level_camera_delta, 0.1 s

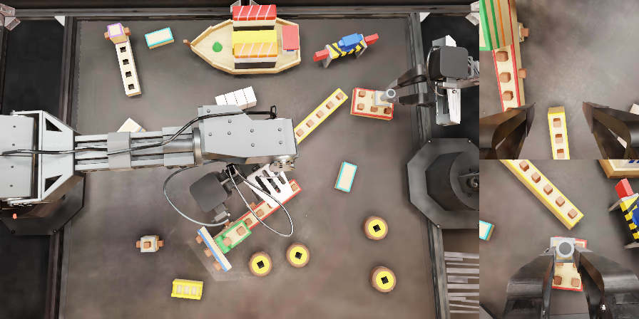R 307 571 207, -65 76 4, -1 -6 100, 16. L 16 571 49, -17 98 -11, -59 -1 81, 51. Camera 697, 0 99 13, 100 0 0

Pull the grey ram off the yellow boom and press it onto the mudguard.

R513520500498509499484 L498503493500502498501
